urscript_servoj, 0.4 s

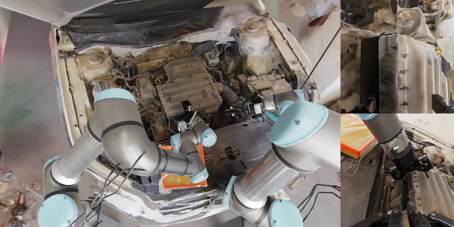R joints 59 -82 123 -105 -41 12, 488 -285 140, 14 80 -58, 77 28 57, 13. L joints 21 -48 102 -145 -28 1, 561 -62 52, 83 30 -47, 44 15 88, 88. Camera -86 24 983, 55 -1 -84, 1 -100 2
servoj([1.0356, -1.4240, 2.1415, -1.8251, -0.7088, 0.2076]) # right
rq_move(217) # right
servoj([0.3594, -0.8380, 1.7836, -2.5297, -0.4874, 0.0254]) # left
rq_move(0) # left

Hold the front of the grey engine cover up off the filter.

rq_move(219) # right
servoj([0.3320, -0.8329, 1.7871, -2.4771, -0.3916, -0.0462]) # left
